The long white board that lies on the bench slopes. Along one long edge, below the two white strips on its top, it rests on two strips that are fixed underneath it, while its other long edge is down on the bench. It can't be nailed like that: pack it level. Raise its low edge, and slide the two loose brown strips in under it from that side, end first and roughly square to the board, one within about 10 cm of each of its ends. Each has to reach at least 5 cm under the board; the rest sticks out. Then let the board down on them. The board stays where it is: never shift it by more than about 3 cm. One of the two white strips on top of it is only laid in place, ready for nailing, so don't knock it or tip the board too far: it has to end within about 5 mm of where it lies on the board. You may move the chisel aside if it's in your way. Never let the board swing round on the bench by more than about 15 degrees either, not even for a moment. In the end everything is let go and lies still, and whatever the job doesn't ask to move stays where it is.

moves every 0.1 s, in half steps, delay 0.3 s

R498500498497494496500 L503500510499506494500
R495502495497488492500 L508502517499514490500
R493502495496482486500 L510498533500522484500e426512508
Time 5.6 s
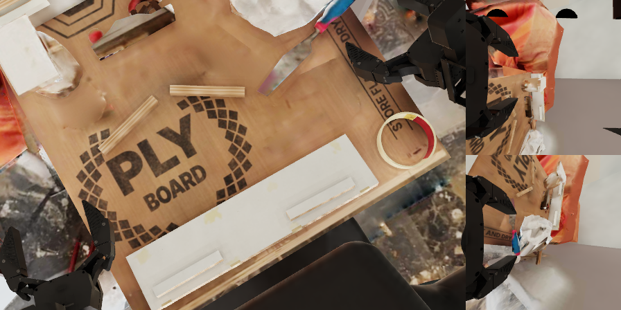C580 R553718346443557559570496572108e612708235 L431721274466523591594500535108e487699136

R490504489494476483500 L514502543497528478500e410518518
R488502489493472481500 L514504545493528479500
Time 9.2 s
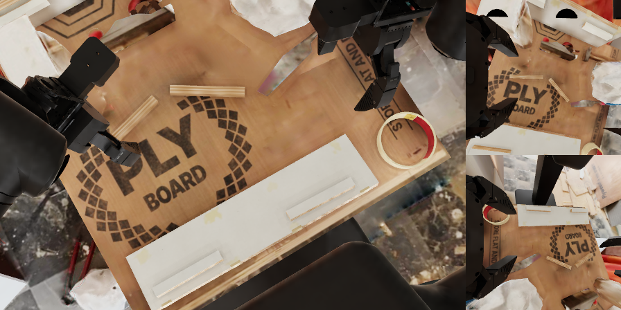C580 R544724318480591465456524587108e630659301 L453732304514598515573500432108e413657226

R500502484502492498492 L499518504497500504460
R500502468501486494492 L499534506491500507460
R497504444499476492486 L501550504487502510460
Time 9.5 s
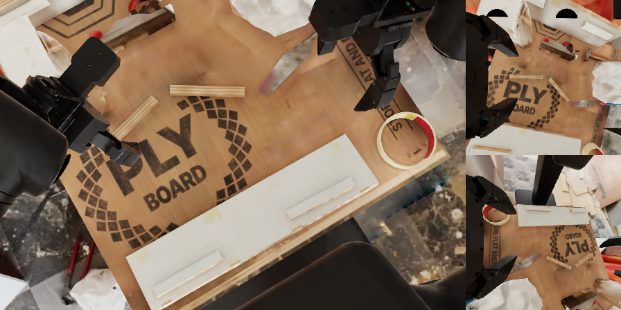C580 R544724318481592465456524586107e630659301 L453733304513598515573500432106e414657226

R495504430497468494489 L496556503487502512460
R495504448498476498493 L500538500491500507470
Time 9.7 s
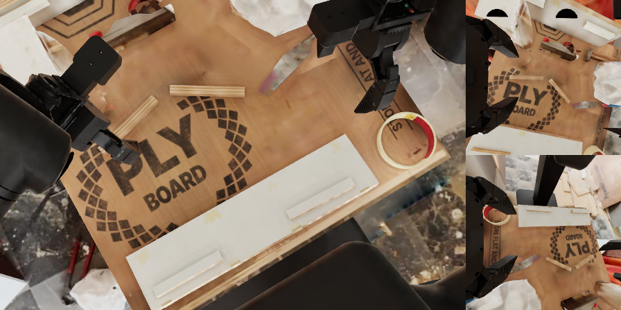C580 R544724315484592465453524585103e629660301 L453736304512599513573500432089e415657229

R496504452493478509490 L500542500494500503480e512498517
R496504442488474518492e526464486 L498558500498500502490e509506509
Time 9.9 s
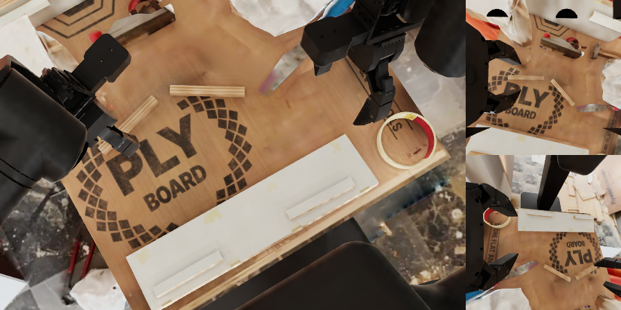C580 R543725308490592462445526579095e628661302 L452741305507599508573500431063e417658232

R502506437485482520487e538436481 L496544497498500502487
R504506441483494522490 L501520496498500500489
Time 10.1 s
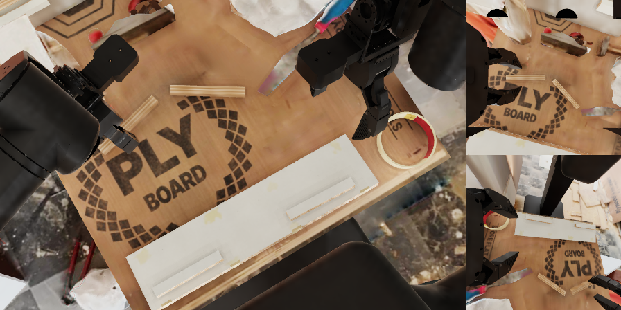C580 R542725302489590458435525572090e629660301 L453746305506600507572500431045e419658234

R508508453484506518486 L502504500500500500481
R509508462488512514490 L502504500500500500486
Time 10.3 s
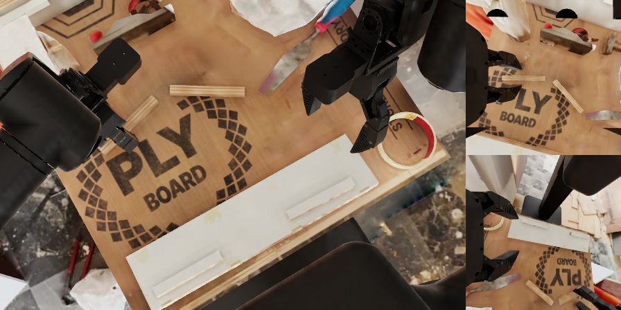C580 R541725297486588454430524567084e632655300 L452750305505600506572500431041e420659235

R507508463488520514486 L502504500500500500469
R507510461488528514490 L502502500500500500475e499484504
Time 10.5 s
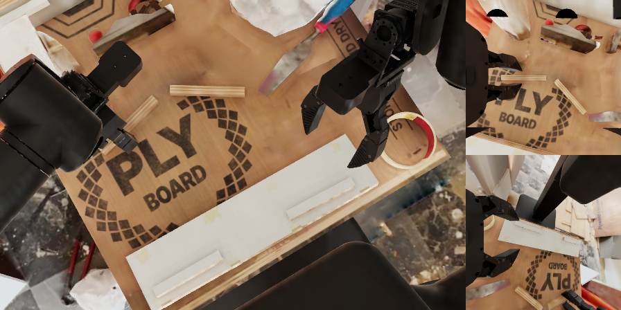C580 R540726291477583449429521567077e635646298 L452750305505600506572500431031e420659235

R509516462487532512486 L500502500500500500485e499480504
R507516465487530510490 L498502500500500500486
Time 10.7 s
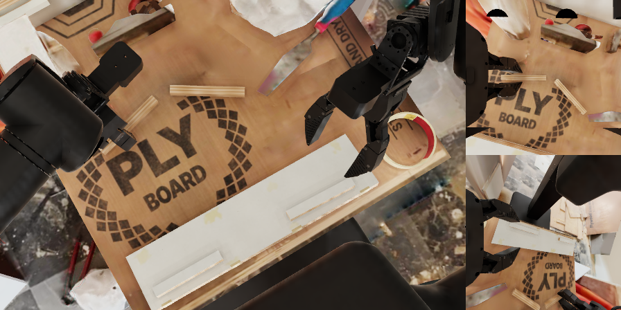C580 R539726287466578448434519573067e636635296 L453750305506600506573500431015e420658235

R509512477493518505493e495466495 L498502500500500500486
R506512483496510503490e496482501 L500500498500500498486
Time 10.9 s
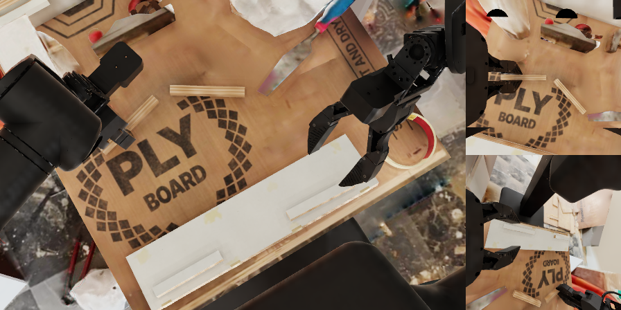C580 R539727284456574450442518579060e637628295 L453750305505600506572500431015e420657235

R502514486496510501492 L500500498
R502514484496510501494 L500500500
